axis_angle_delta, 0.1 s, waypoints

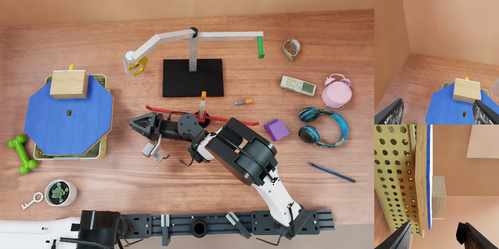R 299 198 109, 18 98 2, 0 -2 100, 45. L 175 485 430, 94 19 -28, 20 -98 1, 59. Camera 33 31 895, 32 0 -95, -2 -100 -1

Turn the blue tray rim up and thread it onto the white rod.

right position: 0.6 1.2 -1.7; rotation: -0.53 0.34 -0.78 2.5; gripper: 4.6
left position: 0.0 0.1 -0.2; rotation: -0.39 0.77 0.51 0.3; gripper: 6.0
